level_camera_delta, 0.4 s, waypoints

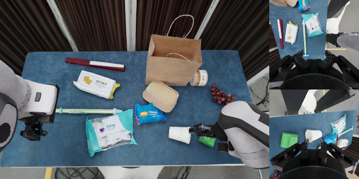R 260 749 128, -49 87 10, -85 -50 16, 43. L -264 553 138, -2 100 0, -1 0 -100, 85. Camera 869, 1 92 39, 100 -1 0

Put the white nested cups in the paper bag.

R475549503499500500501
